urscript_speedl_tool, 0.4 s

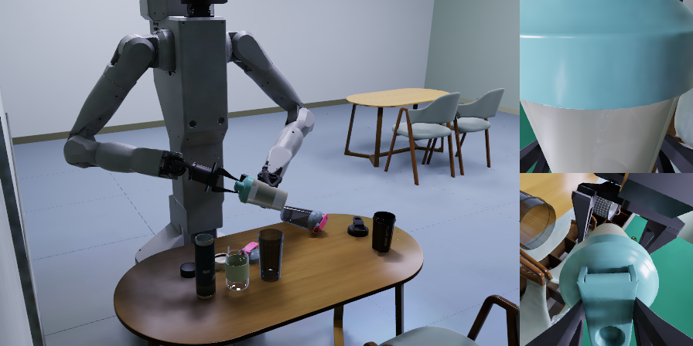R -84 599 1513, 95 32 -7, 32 -86 41, 38. L 25 634 1509, -3 -8 -100, -31 95 -6, 78. Base. Head 0 64. Camera 932, 0 34 94, 100 0 0

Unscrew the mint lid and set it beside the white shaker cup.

speedl(in_tool([-0.002, -0.004, -0.012, 0.00, 0.00, -0.51]), a=5) # right
rq_move(255) # right
speedl(in_tool([0.000, 0.000, 0.000, -0.01, 0.00, 0.00]), a=5) # left
rq_move(148) # left
set_base([0.000, 0.000, 0.000])
set_head([0.00, 0.00])
